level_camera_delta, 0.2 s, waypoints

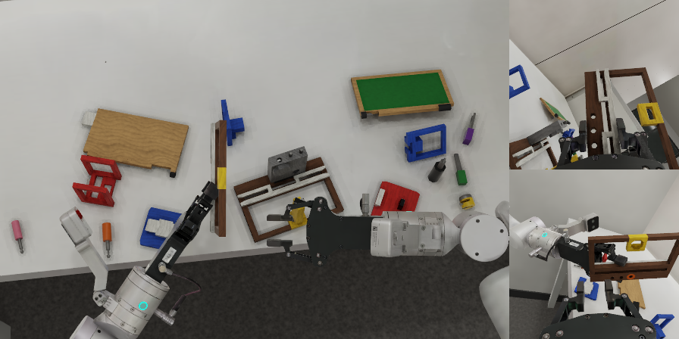R 32 903 291, -100 7 4, 1 -40 92, 26. L -63 919 348, 56 -25 79, 15 -91 -39, 37. Camera 1060, 0 92 39, 100 0 0

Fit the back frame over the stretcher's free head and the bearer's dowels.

R500500500501500500499 L515505505500500499463
